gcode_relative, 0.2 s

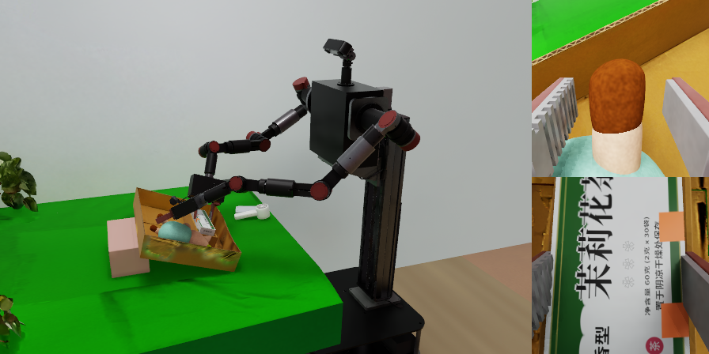R 587 -22 110, 31 52 -80, 94 -1 35, 55. L 761 123 194, 83 -33 -46, -47 -85 -24, 42. Camera 946 1677 905, -32 -88 -34, -94 34 0

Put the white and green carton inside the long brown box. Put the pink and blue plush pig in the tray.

T1 G91 G1 X0.1 Y0.4 Z1.9 A0.1 B-0.6 C-0.5 S70.0
T2 G91 G1 X0.0 Y0.0 Z0.0 A0.0 B0.0 C0.0 S42.0
